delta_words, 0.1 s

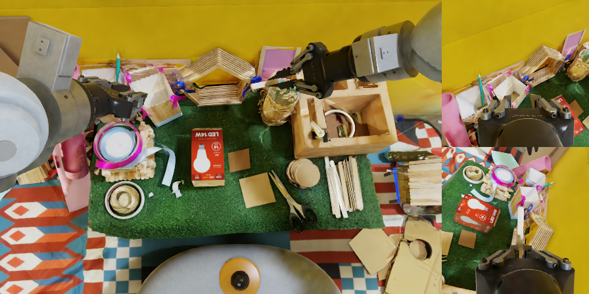R 101 558 271, -62 77 17, -23 -38 90, 8. L -147 516 231, 20 85 48, 92 0 -39, 34. Camera 776, 0 97 25, 100 0 0

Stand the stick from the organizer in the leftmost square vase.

R left 46 up 6 near 21 tipnear 6 cw 12 tipleft 15 close 8 L right 37 up 24 near 10 tipnear 1 cw 3 open 1
